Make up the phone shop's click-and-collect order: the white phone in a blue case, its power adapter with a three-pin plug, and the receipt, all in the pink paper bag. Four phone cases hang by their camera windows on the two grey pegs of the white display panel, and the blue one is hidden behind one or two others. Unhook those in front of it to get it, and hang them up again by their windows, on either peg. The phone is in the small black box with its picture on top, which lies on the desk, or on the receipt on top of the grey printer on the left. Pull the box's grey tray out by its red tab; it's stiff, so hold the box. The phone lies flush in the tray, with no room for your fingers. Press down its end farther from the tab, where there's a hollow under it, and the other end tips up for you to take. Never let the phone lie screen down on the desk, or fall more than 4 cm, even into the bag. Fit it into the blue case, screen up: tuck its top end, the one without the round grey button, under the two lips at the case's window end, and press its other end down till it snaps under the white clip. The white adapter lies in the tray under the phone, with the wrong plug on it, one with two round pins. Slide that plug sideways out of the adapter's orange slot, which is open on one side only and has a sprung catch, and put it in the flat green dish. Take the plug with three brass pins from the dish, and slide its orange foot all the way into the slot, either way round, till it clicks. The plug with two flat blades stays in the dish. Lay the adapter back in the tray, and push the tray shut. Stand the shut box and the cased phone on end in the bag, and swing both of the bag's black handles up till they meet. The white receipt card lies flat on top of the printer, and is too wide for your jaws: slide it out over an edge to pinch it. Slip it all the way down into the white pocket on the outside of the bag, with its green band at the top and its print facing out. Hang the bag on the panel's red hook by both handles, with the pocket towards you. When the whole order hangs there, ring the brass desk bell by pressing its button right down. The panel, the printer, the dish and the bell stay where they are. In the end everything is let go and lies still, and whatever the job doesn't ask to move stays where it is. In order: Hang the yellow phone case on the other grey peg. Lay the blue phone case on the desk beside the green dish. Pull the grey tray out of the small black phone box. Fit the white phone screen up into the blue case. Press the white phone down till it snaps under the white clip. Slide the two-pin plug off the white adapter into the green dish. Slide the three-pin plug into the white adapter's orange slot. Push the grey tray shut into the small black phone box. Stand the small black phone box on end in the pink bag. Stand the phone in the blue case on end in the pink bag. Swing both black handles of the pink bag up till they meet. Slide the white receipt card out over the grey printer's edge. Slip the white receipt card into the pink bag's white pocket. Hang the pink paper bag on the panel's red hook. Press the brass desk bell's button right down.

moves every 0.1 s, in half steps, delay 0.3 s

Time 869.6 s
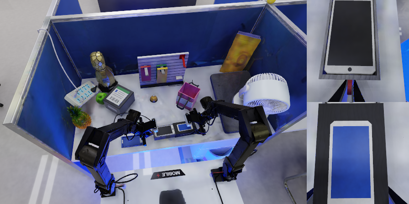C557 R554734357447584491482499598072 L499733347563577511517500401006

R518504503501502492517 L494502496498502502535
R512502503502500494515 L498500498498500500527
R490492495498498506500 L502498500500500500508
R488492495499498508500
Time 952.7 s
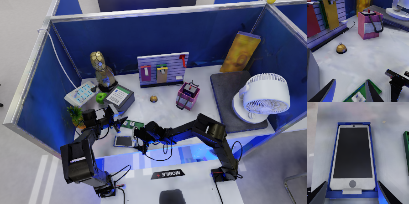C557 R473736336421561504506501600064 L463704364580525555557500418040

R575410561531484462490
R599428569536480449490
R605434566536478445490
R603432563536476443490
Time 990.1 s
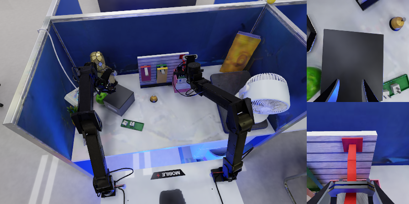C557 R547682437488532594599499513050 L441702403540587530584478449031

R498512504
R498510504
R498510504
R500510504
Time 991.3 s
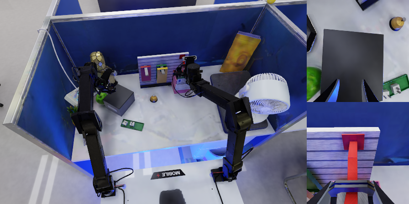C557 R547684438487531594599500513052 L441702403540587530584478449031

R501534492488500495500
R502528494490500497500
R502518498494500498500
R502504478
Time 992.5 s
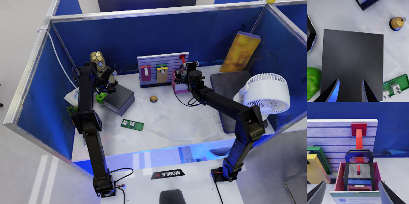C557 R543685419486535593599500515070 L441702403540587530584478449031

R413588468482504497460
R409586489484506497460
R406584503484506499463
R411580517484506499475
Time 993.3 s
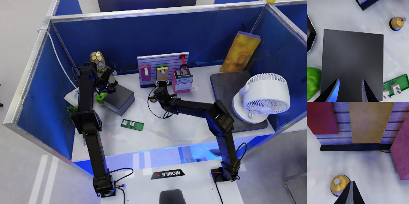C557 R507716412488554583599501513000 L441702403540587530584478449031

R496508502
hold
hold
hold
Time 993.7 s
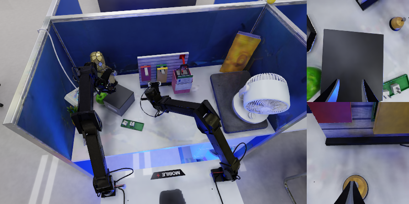C557 R501723413489558581599501513000 L441702403540587530584478449031

R502508502
R502520502
R500526502
R500528504
R502526504
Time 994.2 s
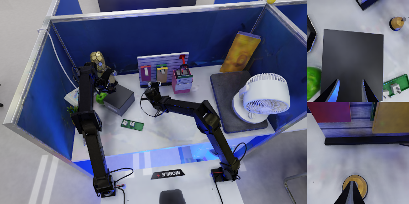C557 R501724413490558581599500512000 L441702403540587530584478449031

R502528502
R502518502
R504516498
R504514498
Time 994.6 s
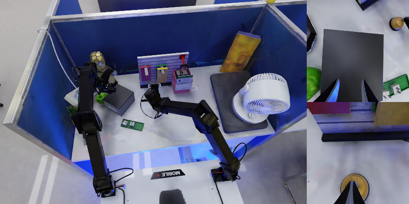C557 R501727414490557581599501512000 L441702403540587530584478449031

R504514496
R502514496
R504514496
R504514496
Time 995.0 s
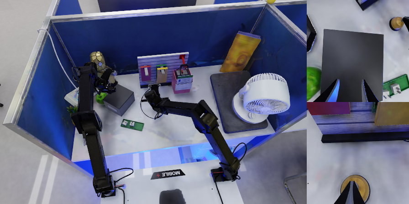C557 R501728414490557582599501511000 L441702403540587530584478449031

R502512496
R502510496
R502508498
R502506498
R500506496
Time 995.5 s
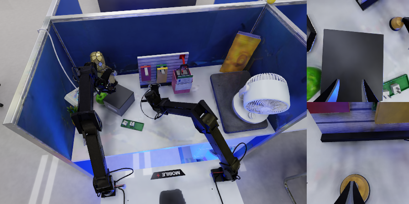C557 R501728414490557582599501511000 L441702403540587530584478449031

R502506496
R502506498
R502506498
R502506498
R502504498
R502504498
R502504498
R502504498
R502504498
R502504498
hold
R502486500
R502470500
R501454492
R499438488
R498424474506500506500
R493410462511500509500
R488404469515502513540
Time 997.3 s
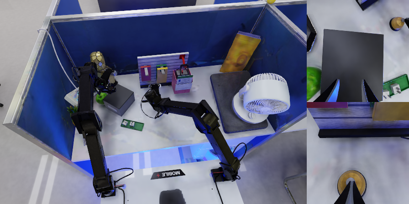C557 R504728411493562578599496512000 L441702403540587530584478449031

R488410479517504515540
R492432497515506513540
R491444511515506513530
R489448517515504513517
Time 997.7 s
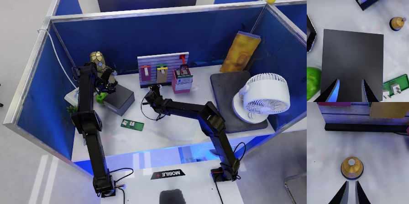C557 R504721402492563577599496514030 L441702403540587530584478449031

R489446519515504513507
R487448517515504513500
R487446517515504513500
R489454515513504511500
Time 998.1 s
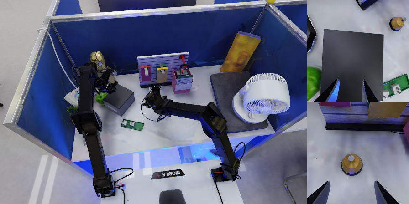C557 R504720401492563577599495514059 L441702403540587530584478449031

R493472509507502508500
R496490504
R498496502
R498496500
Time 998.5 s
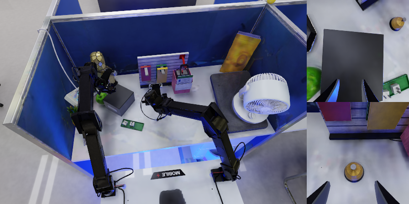C557 R503714403491558581599499512059 L441702403540587530584478449031

hold
hold
hold
hold
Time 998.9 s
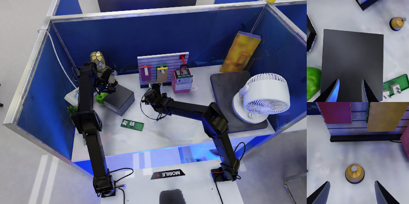C557 R503714404491558581599500512059 L441702403540587530584478449031

hold
hold
hold
hold
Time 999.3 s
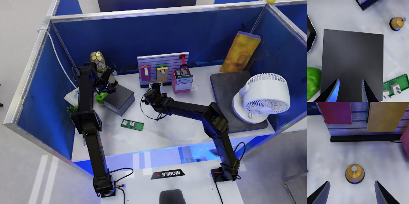C557 R503714404491558581599500512059 L441702403540587530584478449031

hold
hold
hold
hold
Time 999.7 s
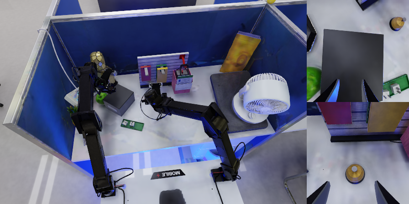C557 R503714404490558581599500512059 L441702403540587530584478449031

done
